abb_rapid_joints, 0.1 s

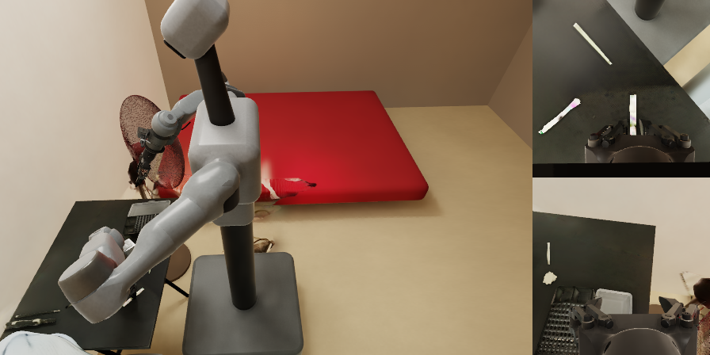R joints -40 20 -9 137 114 -34 66, 407 -200 167, 55 11 -83, 18 -98 -2, 89. L joints -32 -39 100 -108 4 17 55, 354 247 20, -2 4 -100, -75 66 4, 21. Camera -95 801 1113, -3 -72 -69, -100 4 0
T_ROB_R: MoveAbsJ [-40.3,20.2,-9.3,137.2,114.5,-34.3,65.7], vmax, fine, tool0;
T_ROB_R: g_MoveTo 89.4;
T_ROB_L: MoveAbsJ [-31.6,-39.3,100.3,-108.5,4.3,17.4,54.6], vmax, fine, tool0;
T_ROB_L: g_MoveTo 20.6;

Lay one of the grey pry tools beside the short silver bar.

T_ROB_L: MoveAbsJ [-31.5,-39.2,100.3,-108.4,4.1,17.7,54.4], vmax, fine, tool0;
T_ROB_L: g_MoveTo 5.7;
